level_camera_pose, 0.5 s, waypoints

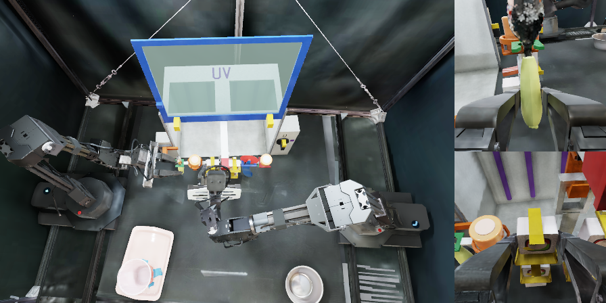R -39 802 289, -6 31 95, 100 8 4, 37. L -153 873 309, 98 17 -8, -9 9 -99, 20. Camera 1000, 1 92 39, 100 -1 0
R490701322494531595600508504037 L462718327598517492491509401020

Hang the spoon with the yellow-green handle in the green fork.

R490700322494531595600508504049 L462719327598518492490508401034
